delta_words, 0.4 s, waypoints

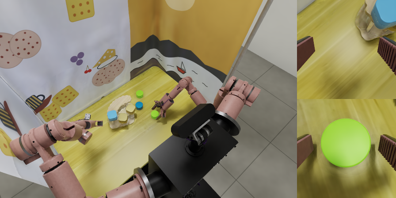R 46 1201 703, -52 84 -18, -33 -1 94, 80. L -327 1022 543, 1 85 53, 100 0 -2, 80. Camera 1226, 0 82 57, 100 0 0

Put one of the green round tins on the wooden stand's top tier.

R right 1 down 6 tipaway 0 close 52 L right 0 tipaway 0 open 2
